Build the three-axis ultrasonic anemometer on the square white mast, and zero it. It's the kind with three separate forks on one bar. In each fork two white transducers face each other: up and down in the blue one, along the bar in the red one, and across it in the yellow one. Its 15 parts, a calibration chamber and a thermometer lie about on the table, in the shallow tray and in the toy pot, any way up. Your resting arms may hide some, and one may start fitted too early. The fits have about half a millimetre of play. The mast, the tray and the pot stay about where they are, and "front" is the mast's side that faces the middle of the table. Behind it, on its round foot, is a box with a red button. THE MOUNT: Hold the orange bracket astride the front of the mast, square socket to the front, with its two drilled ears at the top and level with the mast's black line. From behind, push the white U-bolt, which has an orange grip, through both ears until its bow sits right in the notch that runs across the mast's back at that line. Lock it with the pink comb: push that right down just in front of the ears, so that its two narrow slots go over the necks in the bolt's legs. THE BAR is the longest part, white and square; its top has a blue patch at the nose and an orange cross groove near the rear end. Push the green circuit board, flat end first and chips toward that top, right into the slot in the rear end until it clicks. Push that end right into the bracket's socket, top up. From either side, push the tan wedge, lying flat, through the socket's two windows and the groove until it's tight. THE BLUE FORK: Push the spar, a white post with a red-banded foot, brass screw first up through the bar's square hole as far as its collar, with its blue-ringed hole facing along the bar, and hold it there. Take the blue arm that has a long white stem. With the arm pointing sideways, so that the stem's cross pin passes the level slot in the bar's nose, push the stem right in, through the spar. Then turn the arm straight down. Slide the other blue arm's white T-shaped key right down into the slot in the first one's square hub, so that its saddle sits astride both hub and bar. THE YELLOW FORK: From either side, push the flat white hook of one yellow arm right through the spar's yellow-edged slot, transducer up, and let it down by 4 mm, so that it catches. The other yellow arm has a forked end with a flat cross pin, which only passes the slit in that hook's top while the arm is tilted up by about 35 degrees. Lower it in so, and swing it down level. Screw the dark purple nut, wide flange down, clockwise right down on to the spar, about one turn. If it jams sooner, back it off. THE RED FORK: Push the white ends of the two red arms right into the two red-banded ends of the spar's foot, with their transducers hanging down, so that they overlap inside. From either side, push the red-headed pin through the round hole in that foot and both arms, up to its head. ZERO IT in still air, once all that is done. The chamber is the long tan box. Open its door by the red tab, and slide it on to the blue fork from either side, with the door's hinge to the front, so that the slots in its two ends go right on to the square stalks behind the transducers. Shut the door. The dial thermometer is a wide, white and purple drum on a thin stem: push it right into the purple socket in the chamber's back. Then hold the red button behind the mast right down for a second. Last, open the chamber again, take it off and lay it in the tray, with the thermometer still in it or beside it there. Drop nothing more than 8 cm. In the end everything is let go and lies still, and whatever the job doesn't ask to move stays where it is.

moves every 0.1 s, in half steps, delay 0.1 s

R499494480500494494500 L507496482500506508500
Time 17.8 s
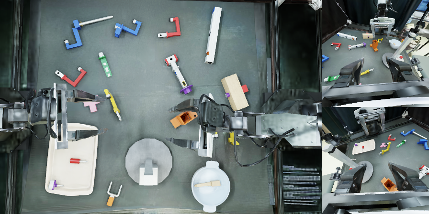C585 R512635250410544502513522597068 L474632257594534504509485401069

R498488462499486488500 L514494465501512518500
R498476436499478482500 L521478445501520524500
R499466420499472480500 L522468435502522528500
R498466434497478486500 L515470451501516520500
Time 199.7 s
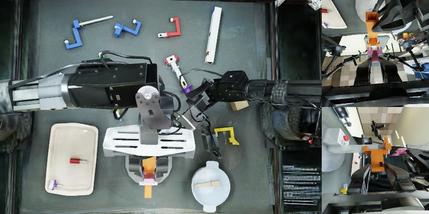C585 R500628233428499430501400500036 L501605223500572431600497497019

R507506476500494498490
R509504475500492498490
R507506476502494498490
R507504476500494498490
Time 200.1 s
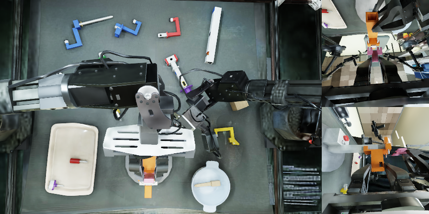C585 R500628233428499430501400500036 L501605223500572431600497497019

R509504475500492498490
R509504475500492498490
R507506476502494498490
R507506476502494498490
R509506475500492498490
R508506473500492498490
R507506476502494498490
R507504476500494498490
R509506475500492498490
R507506476500494498490
R507506476502494498490
R509504475500492498490
R509504475500492498490 L500504498496500500490
R507504476500494498490 L502508500492500500490
R507506476502494498490 L500506500492500502490
R508506473502492498490 L498506500
R509504475500492498490 L498508498
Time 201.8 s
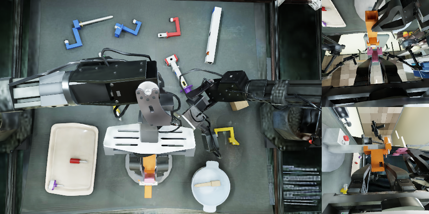C585 R500628233428499430501400500036 L501604223501570429600497498019

R509506475500492498490 L498508498
R507506476502494498490 L498508498
R507506476502494498490 L498510498
R509506475500492498490 L498508498
R507506476500494498490 L498510498
R507504476502494498490 L498510498
R507504476500494498490 L500510500
R509506475500492498490 L498508498
R508506473502492498490 L498508498
R507506476502494498490 L500510498
R509504475500492498490 L498508498
R509506475500492498490 L500506500
R509504475502492498490 L498508498
R507506476502494498490 L500508500
R507506476500494498490 L500508498
R509506475500492498490 L498508500
R509504475500492498490 L498508498
R507506476502494498490 L500508498
R507504476500494498490 L498508498
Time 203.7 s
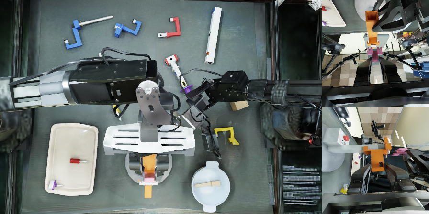C585 R500628233428499430501400500036 L501604223501570429600497498019

R507506476500494498490 L498508498
R509506475500492498490 L498506498
R507504476500494498490 L498508498
R507504476502494498490 L500508498
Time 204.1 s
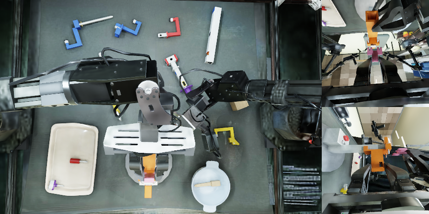C585 R500628233428499430501400500036 L501604223501570429600497498019

R509506475502492498490 L500506498
R507506476500494498490 L498508498
R507504476500494498490 L500506498
R507504476500494498490 L498506498
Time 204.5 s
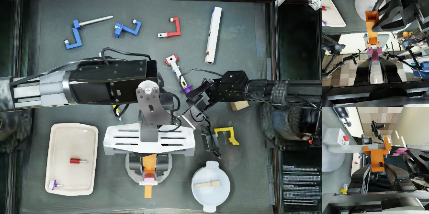C585 R500628233428499430501400500036 L501604223501570429600497498019

R507504476500494498490 L498508498
R509506475502492498490 L500508498
R507504476500494498490 L500506498
R509504475500492498490 L500508500
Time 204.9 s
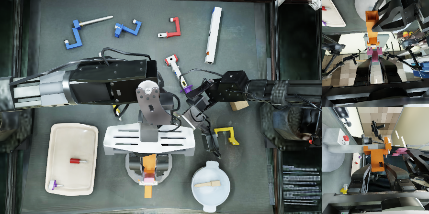C585 R500628233428499430501400500036 L501604223501570429600497498019

R507506476500494498490 L500506498
R507506476502494498490 L500506498
R509506475502492498490 L498508498
R507504476500494498490 L500508496502502502490
R507504476500494498490 L498508496
R507504476500494498490 L500508498
R509506475502492498490 L500504498
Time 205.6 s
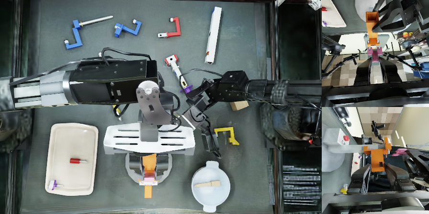C585 R500628233428499430501400500036 L501605223500570429600497498019

R509506475502492498490 L500506496
R509504475500492498490 L500504496
R507506476502494498490 L500504496
R507506476502494498490 L500504496
R507506476500494498490 L500506496
R509504475500492498490 L500506496
R508506473502492498490 L500504496
R507506476502494498490 L500506496
R507504476502494498490 L500504496
R509504475500492498490 L500506496
R507506476500494498490 L500506496
R507506476500494498490 L500504496
R507506476502492498490 L500504496
R507506476500494498490 L500504496
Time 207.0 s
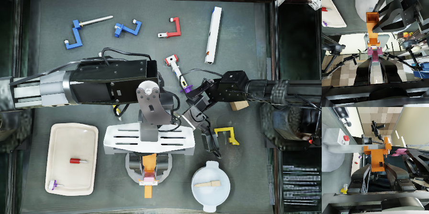C585 R500628233428499430501400500036 L501605223500571429600497498019

R509504475500492498490 L500504496
R509506475502492498490 L500504496
R507506478502494498490 L500504496
R507504476500494498490
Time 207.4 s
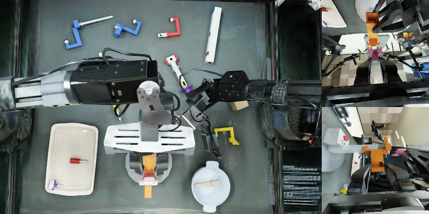C585 R500628233428499430501400500036 L501605224500571429600498498019

R509504475500492498490
R507506476500494498490 L500502496
R507506476502494498490
R509506475500492498490
R509506475500494498490
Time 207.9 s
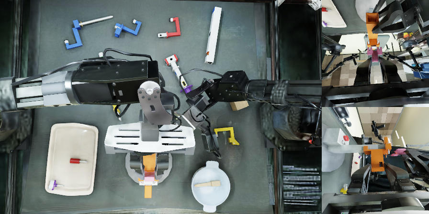C585 R500628233428499430501400500036 L501605224500571429600498498019

R509506475500492498490
R507506476500492498490
R507506476502494498490
R507506478502494498490
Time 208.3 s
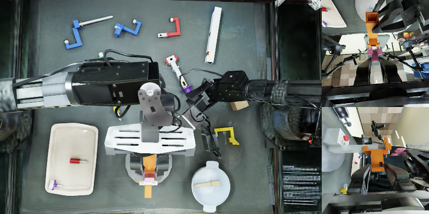C585 R500628233428499430501400500036 L501605223500571429600498497019

R509506475500492498490
R509506475500492498490
R509504475500492498490
R509506475502492498490
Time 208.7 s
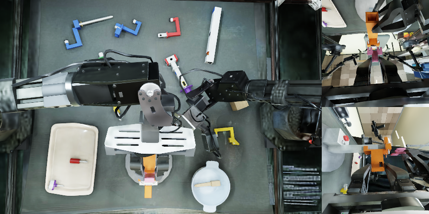C585 R500628233428499430501400500036 L501605223500571429600498497019

R509506475502492498490
R507506476500494498490
R509504475500492498490
R509506475500492498490
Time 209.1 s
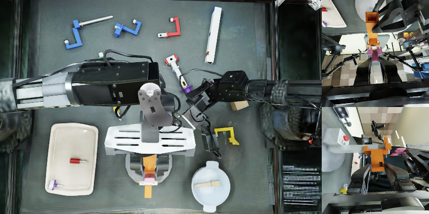C585 R500628233428499430501400500036 L501605223500571429600498497019

R507506476502494498490
R507506476502494498490
R507504476500492498490
R509506475500492498490
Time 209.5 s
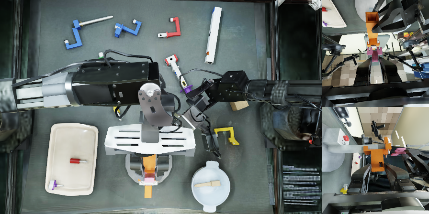C585 R500628233428499430501400500036 L501605223500571429600498497019

R507504476500494498490
R507506476502494498490
R507506478502494498490
R509506475500492498490
R509506475500492498490
R509504475500492498490
R507506478502494498490 L498500500502500500490
R507504476502494498490 L498498496504500500490
R507506476500494498490
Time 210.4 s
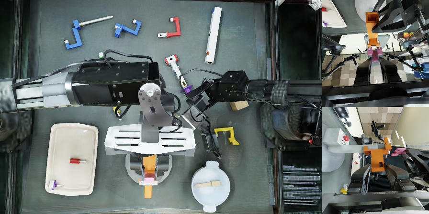C585 R500628233428499430501400500036 L501606223500571429600498497019

R508506473500492498490
R507504476500494498490 L500496498
R509506475500492498490 L500494500
R509506475502492498490
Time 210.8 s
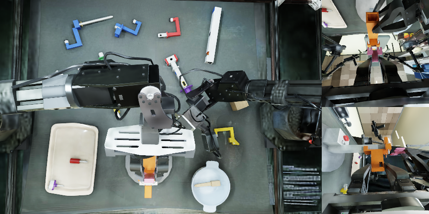C585 R500628233428499430501400500036 L501606223499572430600498497019

R507506476500494498490
R507504476500494498490
R507506476500492498490
R507504476500492498490
R507504476500494498490
R507504476500494498490
R509506475500492498490
R507504476500494498490
R509504475500492498490
R508506473502492498490
R509506475502492498490
R509506475500492498490
R509504475500492498490
R507504476502494498490
R507506476502494498490
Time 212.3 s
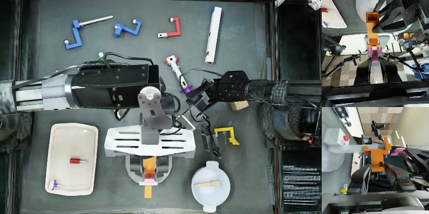C585 R500628233428499430501400500036 L501606223500572430600498497019

R507506476502494498490
R508506473500492498490
R509506475500492498490
R507504476500494498490
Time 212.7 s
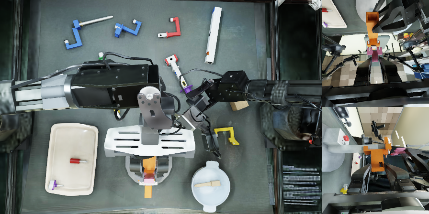C585 R500628233428499430501400500036 L501605223500572430600498497019

R509506475502492498490
R509506475500492498490
R509506475500492498490
R507506478502494498490
